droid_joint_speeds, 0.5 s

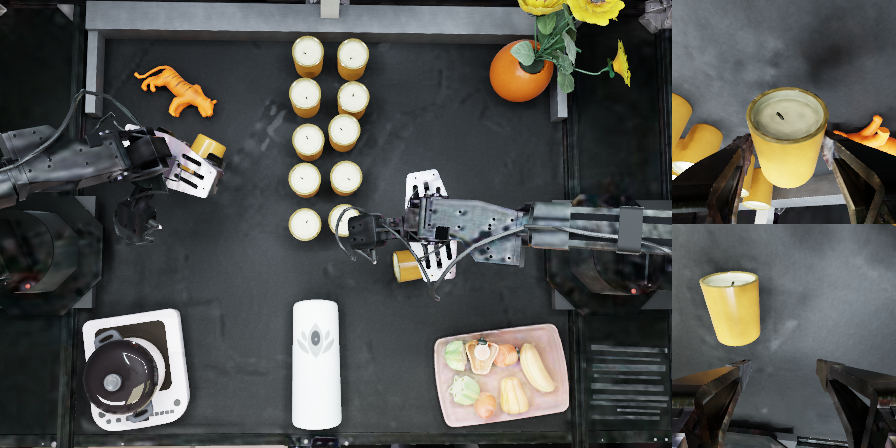R joints -6 6 24 -2 72 -12, 38 -167 82, 0 -20 -98, 99 15 -3, 54. L joints 26 -11 47 4 36 142, 147 197 84, 19 -26 -95, 47 87 -15, 49. Camera -9 6 856, 7 -3 -100, 0 -100 3

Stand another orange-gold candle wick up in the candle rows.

[0.00, 0.00, 0.01, 0.00, 0.00, 0.00, 0.00, 0.00, -0.33, 0.20, -0.13, -0.34, -0.41, 0.90]
